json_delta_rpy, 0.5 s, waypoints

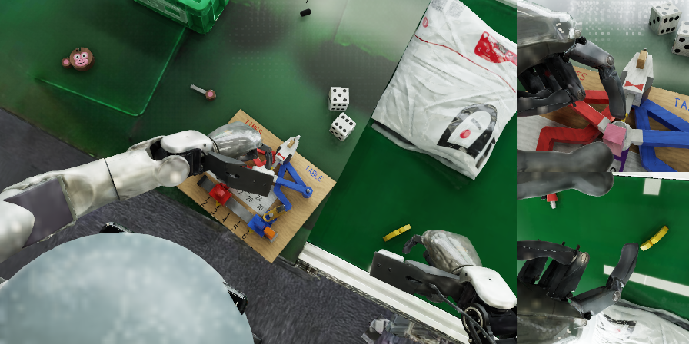R 366 -287 143, -27 17 -95, 90 40 -18, 43, tips 94 93 104, 39 151 136, 15 103 70, -4 109 76, -20 104 68. L 412 42 84, -11 -55 -83, -98 20 0, 22, tips 93 -108 96, 40 -138 132, 15 -102 70, -3 -112 70, -17 -107 70. Camera 141 -94 1157, 24 13 -96, 47 -88 0

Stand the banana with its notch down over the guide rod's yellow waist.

{"right": {"position": {"x": 19.5, "y": 7.8, "z": -42.4}, "rotation": {"roll": -9.5, "pitch": -9.7, "yaw": 9.2}, "grip": 0.34, "thumb": {"thumb_x": -1.1, "thumb_y": 2.9, "thumb_z": 0.0}, "index": {"index_x": -0.1, "index_y": -6.5, "index_z": -1.0}, "middle": {"middle_x": 0.0, "middle_y": 0.0, "middle_z": 0.1}}, "left": {"position": {"x": -2.8, "y": 42.6, "z": 35.1}, "rotation": {"roll": 2.8, "pitch": 0.0, "yaw": -2.1}, "grip": 0.49, "thumb": {"thumb_x": 2.5, "thumb_y": 5.2, "thumb_z": 0.8}, "index": {"index_x": 0.6, "index_y": -10.0, "index_z": 2.5}, "middle": {"middle_x": 0.0, "middle_y": 0.0, "middle_z": 0.1}}}
